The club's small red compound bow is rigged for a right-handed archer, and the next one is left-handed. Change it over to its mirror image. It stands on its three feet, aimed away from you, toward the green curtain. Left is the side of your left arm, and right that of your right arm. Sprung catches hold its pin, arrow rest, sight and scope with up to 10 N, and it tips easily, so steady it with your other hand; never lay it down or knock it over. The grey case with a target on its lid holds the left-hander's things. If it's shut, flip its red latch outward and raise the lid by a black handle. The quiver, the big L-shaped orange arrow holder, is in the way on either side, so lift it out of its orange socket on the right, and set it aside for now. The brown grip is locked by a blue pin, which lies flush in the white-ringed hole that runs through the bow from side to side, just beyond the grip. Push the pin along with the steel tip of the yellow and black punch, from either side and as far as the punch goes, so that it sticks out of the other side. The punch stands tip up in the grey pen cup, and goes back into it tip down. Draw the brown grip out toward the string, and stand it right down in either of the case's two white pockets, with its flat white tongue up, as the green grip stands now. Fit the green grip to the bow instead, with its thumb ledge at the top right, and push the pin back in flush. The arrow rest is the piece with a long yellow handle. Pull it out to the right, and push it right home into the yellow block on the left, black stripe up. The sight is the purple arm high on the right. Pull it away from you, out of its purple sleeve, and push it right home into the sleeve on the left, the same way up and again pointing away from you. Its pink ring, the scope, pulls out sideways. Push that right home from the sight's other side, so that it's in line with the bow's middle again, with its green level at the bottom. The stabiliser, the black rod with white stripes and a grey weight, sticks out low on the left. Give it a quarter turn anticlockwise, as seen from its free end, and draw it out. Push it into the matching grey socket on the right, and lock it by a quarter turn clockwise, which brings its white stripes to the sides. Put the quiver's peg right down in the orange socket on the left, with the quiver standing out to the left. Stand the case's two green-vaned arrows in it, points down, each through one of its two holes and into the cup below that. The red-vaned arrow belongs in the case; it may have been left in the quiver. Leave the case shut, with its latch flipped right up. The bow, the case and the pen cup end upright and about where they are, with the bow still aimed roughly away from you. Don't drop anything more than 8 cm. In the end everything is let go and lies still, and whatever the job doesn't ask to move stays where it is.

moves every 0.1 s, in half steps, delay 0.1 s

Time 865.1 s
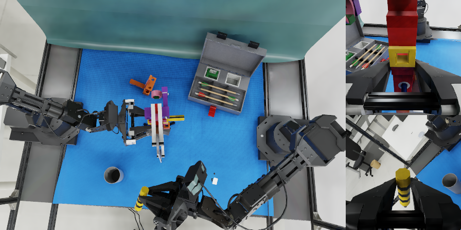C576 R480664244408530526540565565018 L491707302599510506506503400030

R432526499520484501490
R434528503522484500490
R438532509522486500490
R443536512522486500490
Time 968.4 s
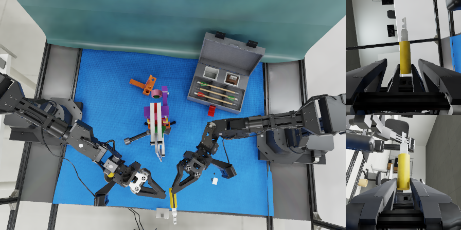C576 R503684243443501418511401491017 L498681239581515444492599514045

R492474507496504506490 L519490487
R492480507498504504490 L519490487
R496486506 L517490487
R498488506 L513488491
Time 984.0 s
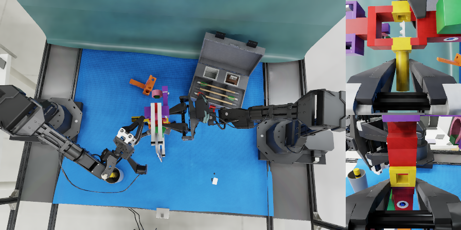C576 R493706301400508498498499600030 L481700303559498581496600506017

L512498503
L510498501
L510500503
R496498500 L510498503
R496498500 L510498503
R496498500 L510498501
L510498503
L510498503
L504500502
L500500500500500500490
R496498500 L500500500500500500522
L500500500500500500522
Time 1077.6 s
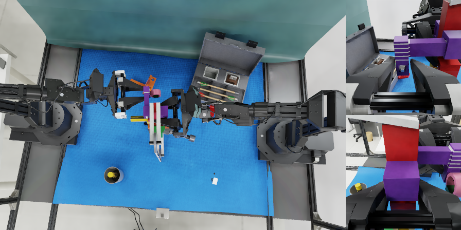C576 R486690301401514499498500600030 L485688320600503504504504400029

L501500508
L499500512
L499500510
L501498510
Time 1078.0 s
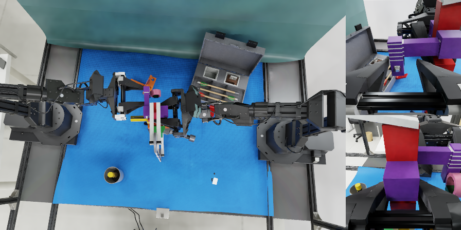C576 R486690301401514499499500600030 L485688319600503503503504400039

L480500505
L460498501
L441506512496496502500
L434520525490492505500
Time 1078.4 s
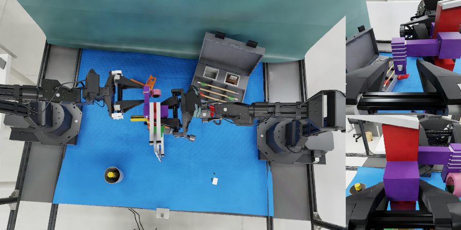C576 R486690301401514499499500600030 L481686320600502505504504400039

L456534551483484511500
L481542568477480516500
L494540557481482515500
L500540556479482516500
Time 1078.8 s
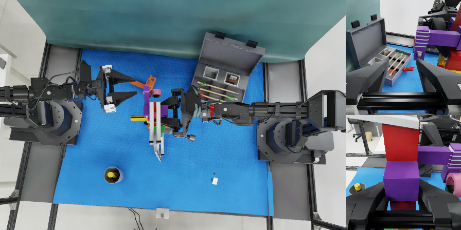C576 R486690301401514499499499600030 L475690329599507513514493401039

L504542560473480516500
L505542568469476518500
L505542566467476518500
L506540554467478518500
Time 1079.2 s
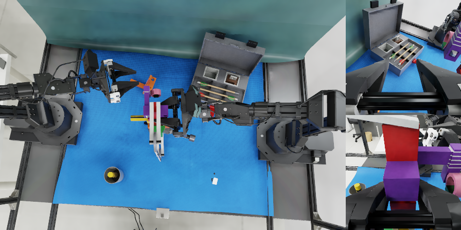C576 R486690301401514499499499600030 L475697339595519523527478406039

L505538548467478520500
L507534540469476520500
L507532536469476520500
L506528532469474518500
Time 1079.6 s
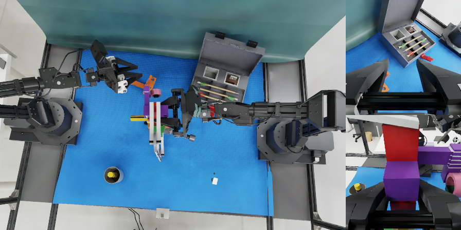C576 R486690301401514499499499600030 L476703348588535531543463418039

L508528525467474518500
L509524519467474518500
L509522513469472518500
L509518507471472518500
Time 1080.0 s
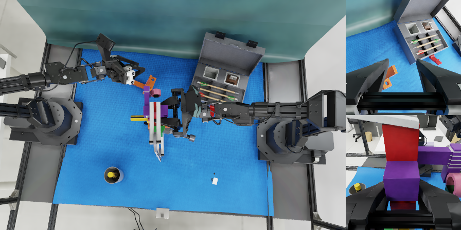C576 R486690301401514499499499600030 L476707353578550537561453436039

L506514506475472518500
L504512506475470518500
L504510504477468518500
L504508504479468518500
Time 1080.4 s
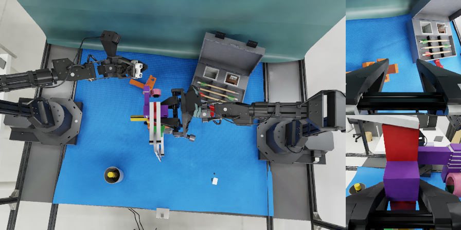C576 R486690301401514499499499600030 L477710355565564541576450459039

L502506502479466518500
L502504500481466517500
L500504498483464515500
L500502496483464515500
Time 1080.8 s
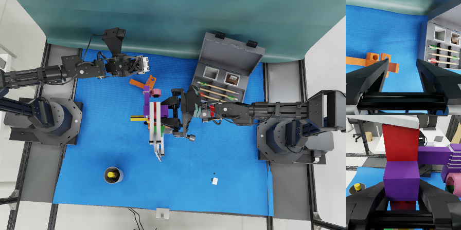C576 R486690301401513499499499600030 L477711356549575544587453485039

L500502496485464515500
L498502498485462515500
L498502496487462515500
L498504496487462515500
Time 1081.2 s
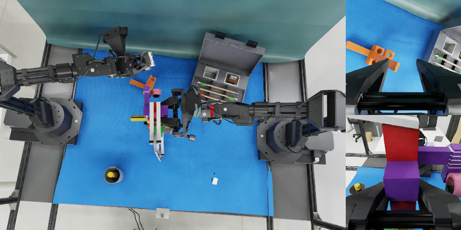C576 R486690301401513499499499600030 L476712356532583545591459511039

L500502494489460513500
L500504494489460513500
L499506492489460513500
L499508492489462515500
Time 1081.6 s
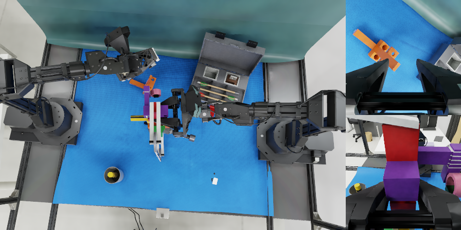C576 R486690301401513499499499600030 L476713355515589544587467538039

L501510492487460515500
L503510492487460515500
L503512490489460515500
L505514490489460515500
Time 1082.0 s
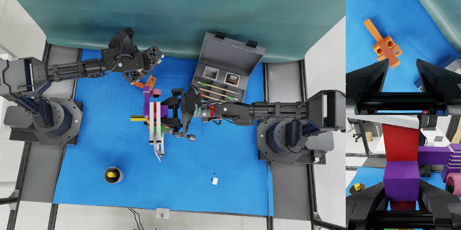C576 R486690301401513499499499600030 L477715354498593537576477561039

L507518489489460515500
L509520487487460515500
L507520487487460515500
L501512492493472511500
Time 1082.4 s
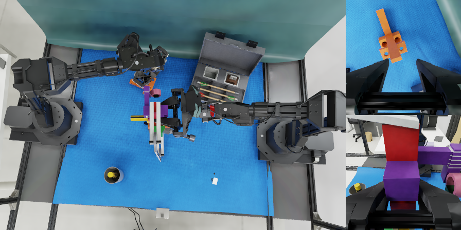C576 R486690301401513499499499600030 L480719351483595527560488579039

L500508496495478510500
L500506494495478510500
L500508494495480510500
L498506494495480510500
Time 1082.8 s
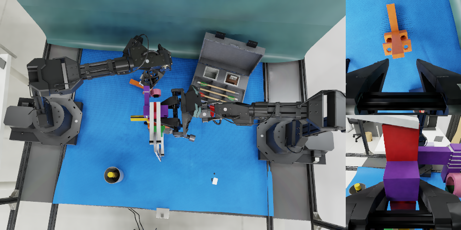C576 R486690301401513499499499600030 L482722349474595520549495587039

L496500496496486506500
L496500496496488506500
L496502496497486508500
L498502494497484508500
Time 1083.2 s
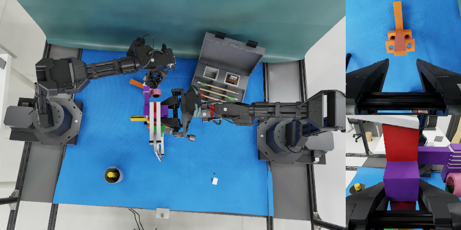C576 R486690301401513499499499600030 L483724348470594515542499591039

L494498496498490506500
L492492499500494504500
L492490501
L492490503
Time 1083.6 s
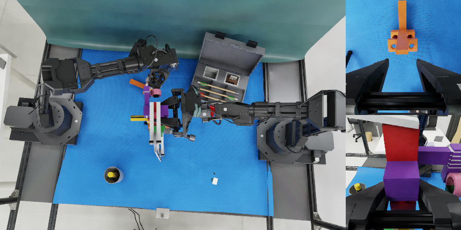C576 R486690301401513499499499600030 L483725347467594512538502593039

L490492501
L490490501
L492492501
L492494503
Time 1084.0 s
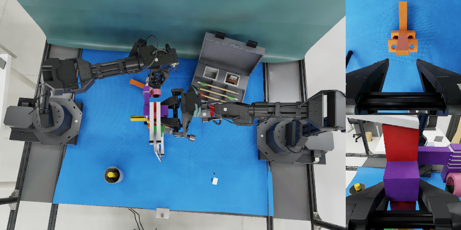C576 R486690301401513499499499600030 L483725347466593512537502593039

L496494502
L498494500
L498494500
L498494500
L498494498
L498496500
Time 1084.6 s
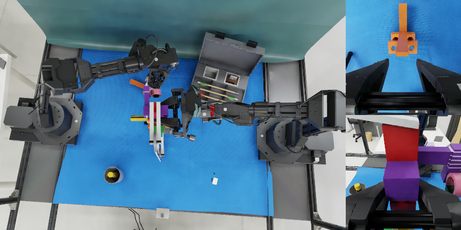C576 R486690301401513499499499600030 L482724348465593512536502593039

hold
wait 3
L498510500
L494518502
L488532505
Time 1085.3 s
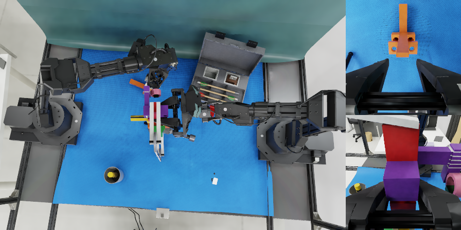C576 R486690301401513499499499600030 L482725348465593512537502593039

L484540507
L484538505
L488532505
L492518503
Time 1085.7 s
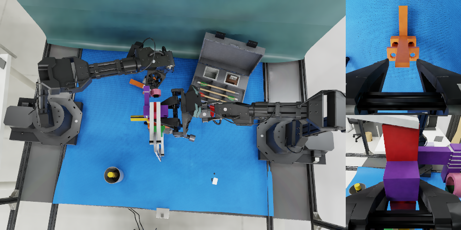C576 R486690301401513499499499600030 L479731348465593512536502593039

L498508502
hold
hold
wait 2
L500502500500500498461
